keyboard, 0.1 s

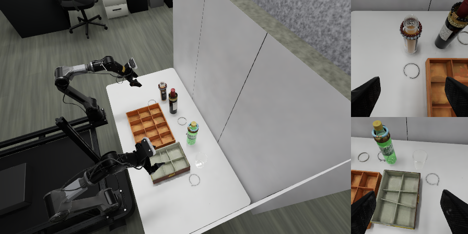R -82 784 315, 63 67 41, 50 5 -86, 82. L -244 862 857, 53 82 22, 38 0 -92, 82. Camera 1133, 0 83 55, 100 0 0

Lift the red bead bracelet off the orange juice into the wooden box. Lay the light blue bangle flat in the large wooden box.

R> d7 f1 w8 x1 L> d9 f5 w4 j1 x1
